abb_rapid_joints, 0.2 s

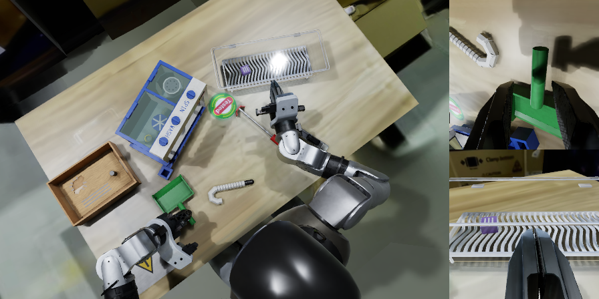R joints 17 -32 8 -25 33 -5 -53, 244 -310 70, 77 -62 -13, -62 -78 0, 0. L joints -50 60 -43 0 23 -70 -58, 195 81 44, -12 -50 -86, 19 84 -51, 31. Camera 149 -13 835, 10 -12 -99, -76 -65 0
T_ROB_R: MoveAbsJ [16.6,-31.5,8.5,-24.6,32.5,-5.0,-53.3], vmax, fine, tool0;
T_ROB_R: g_MoveTo 0.0;
T_ROB_L: MoveAbsJ [-50.5,59.7,-42.5,-0.2,22.6,-70.0,-58.2], vmax, fine, tool0;
T_ROB_L: g_MoveTo 30.7;

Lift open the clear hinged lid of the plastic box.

T_ROB_R: MoveAbsJ [15.9,-32.6,6.3,-24.2,35.7,-3.3,-53.0], vmax, fine, tool0;
T_ROB_L: MoveAbsJ [-46.3,55.5,-40.0,0.0,31.0,-69.4,-55.5], vmax, fine, tool0;
T_ROB_L: g_MoveTo 32.4;
